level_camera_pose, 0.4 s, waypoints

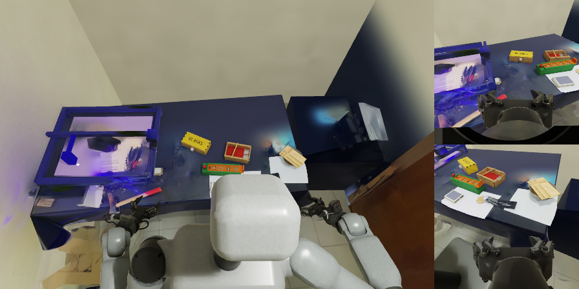R 414 1240 386, -36 76 54, 88 8 48, 89. L -315 1154 377, 20 59 78, 97 1 -25, 89. Camera 1347, 0 86 50, 100 1 0
R603810347464576554588508548089 L421789344520559578597501475089

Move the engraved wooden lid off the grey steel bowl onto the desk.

R621818363464587534581511557089
